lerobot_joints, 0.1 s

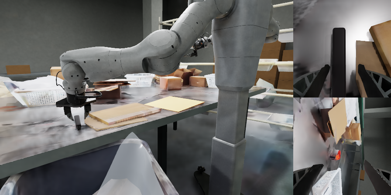R joints -81 -9 77 -108 -11 -26 19, 498 -223 333, 67 66 -34, 24 24 94, 71. L joints 92 -43 -117 -59 11 31 -66, 358 600 24, 46 -10 -88, -20 -98 1, 49. Camera -381 778 266, 78 -59 -21, -61 -80 -2
{"right_j1.pos": -80.6, "right_j2.pos": -8.8, "right_j3.pos": 77.0, "right_j4.pos": -107.7, "right_j5.pos": -11.3, "right_j6.pos": -25.5, "right_j7.pos": 18.5, "right_grip.pos": 87, "left_j1.pos": 91.9, "left_j2.pos": -42.7, "left_j3.pos": -116.7, "left_j4.pos": -59.0, "left_j5.pos": 10.6, "left_j6.pos": 31.0, "left_j7.pos": -65.6, "left_grip.pos": 60}

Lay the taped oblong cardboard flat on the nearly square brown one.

{"right_j1.pos": -80.6, "right_j2.pos": -8.8, "right_j3.pos": 77.0, "right_j4.pos": -107.7, "right_j5.pos": -11.3, "right_j6.pos": -25.5, "right_j7.pos": 18.5, "right_grip.pos": 87, "left_j1.pos": 96.2, "left_j2.pos": -39.1, "left_j3.pos": -120.8, "left_j4.pos": -67.1, "left_j5.pos": 9.9, "left_j6.pos": 37.0, "left_j7.pos": -70.0, "left_grip.pos": 60}
